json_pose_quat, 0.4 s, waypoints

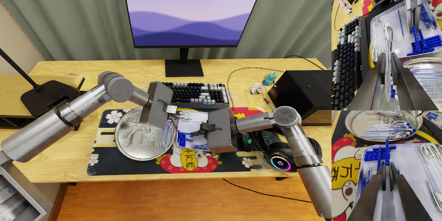R 553 -42 25, 14 72 -68, 98 -18 0, 4. L 618 28 70, 14 -65 -74, -90 22 -37, 8. Camera 287 71 567, 58 0 -81, 1 -100 0
{"right": {"position": [0.553, -0.042, 0.025], "rotation": [0.253, -0.704, -0.587, -0.308], "gripper": 0.004}, "left": {"position": [0.618, 0.028, 0.070], "rotation": [0.136, 0.529, -0.769, 0.332], "gripper": 0.008}}

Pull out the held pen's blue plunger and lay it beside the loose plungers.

{"right": {"position": [0.553, -0.042, 0.023], "rotation": [0.254, -0.702, -0.590, -0.307], "gripper": 0.019}, "left": {"position": [0.618, 0.030, 0.067], "rotation": [0.134, 0.530, -0.770, 0.330], "gripper": 0.000}}
